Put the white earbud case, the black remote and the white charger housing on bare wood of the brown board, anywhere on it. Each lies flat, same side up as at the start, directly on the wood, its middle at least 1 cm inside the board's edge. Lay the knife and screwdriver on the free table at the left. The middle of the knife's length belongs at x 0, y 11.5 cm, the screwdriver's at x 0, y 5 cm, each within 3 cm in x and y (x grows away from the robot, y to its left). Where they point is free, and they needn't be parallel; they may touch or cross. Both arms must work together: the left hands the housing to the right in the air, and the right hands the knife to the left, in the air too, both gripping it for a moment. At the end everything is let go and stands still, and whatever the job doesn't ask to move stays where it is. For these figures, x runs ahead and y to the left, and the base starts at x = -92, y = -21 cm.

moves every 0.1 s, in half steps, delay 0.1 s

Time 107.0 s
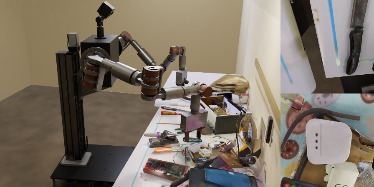C520 R569690616499600500586501552072e509608570 L572679772499600499461499408072e542652826 E500537

R496416502
R496416502
R500454502
R502488500
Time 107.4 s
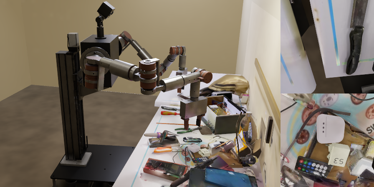C520 R568674617500600500586500552072e508602569 L572679772499600499461499408072e542652826 E500537

hold
hold
hold
hold
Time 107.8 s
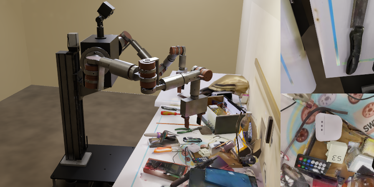C520 R568672617500600500586500552072e508601569 L572679772499600499461499408072e542652826 E500537

hold
hold
hold
hold
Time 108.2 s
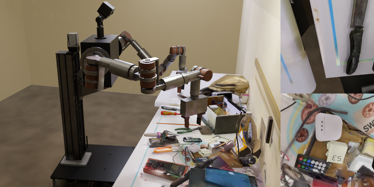C520 R568672617500600500586500552072e508601569 L572679772499600499461499408072e542652826 E500537

hold
hold
hold
hold
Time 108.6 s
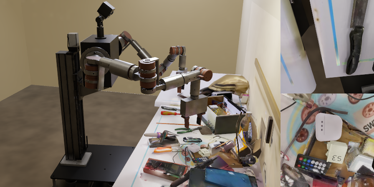C520 R568672617500600500586500552072e508601569 L572679772499600499461499408072e542652826 E500537

done
